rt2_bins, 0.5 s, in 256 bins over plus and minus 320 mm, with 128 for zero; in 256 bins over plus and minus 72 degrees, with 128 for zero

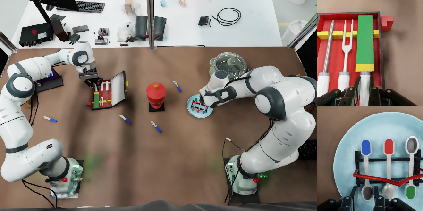R 440 -382 23, 0 0 -100, 35 94 0, 31. L 563 425 25, -47 -5 -88, -10 100 0, 18. Camera -150 -28 1208, 44 -1 -90, -1 -100 0

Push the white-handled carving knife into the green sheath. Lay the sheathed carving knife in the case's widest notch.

0 128 128 128 128 128 128 255 128 128 128 128 128 128 166
